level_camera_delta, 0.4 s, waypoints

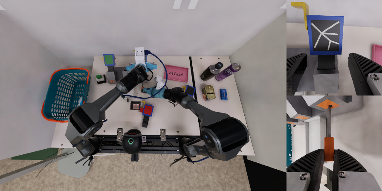R -1 646 214, -70 65 29, 69 73 3, 16. L -10 552 360, 5 74 67, 100 -7 0, 68. Camera 698, -1 96 28, 100 1 0

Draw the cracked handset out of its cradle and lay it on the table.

R500500500500500500484 L499516487501496509501
